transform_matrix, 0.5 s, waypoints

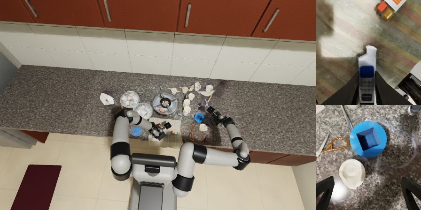R 452 -393 120, 34 37 -87, 74 -68 0, 89. L 334 -28 26, 21 -27 -94, -79 -62 0, 20. Camera -149 -26 1298, 51 3 -86, 8 -100 1
right matrix: 0.587 0.737 0.335 0.452 0.639 -0.676 0.366 -0.393 0.496 0.000 -0.868 0.120; gripper: 0.089
left matrix: 0.582 -0.786 0.208 0.334 -0.740 -0.618 -0.265 -0.028 0.337 0.000 -0.941 0.026; gripper: 0.020

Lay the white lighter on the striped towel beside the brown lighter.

right matrix: 0.587 0.737 0.336 0.452 0.640 -0.676 0.365 -0.393 0.496 0.000 -0.868 0.120; gripper: 0.090
left matrix: 0.573 -0.793 0.207 0.336 -0.747 -0.610 -0.267 -0.028 0.338 -0.002 -0.941 0.022; gripper: 0.036
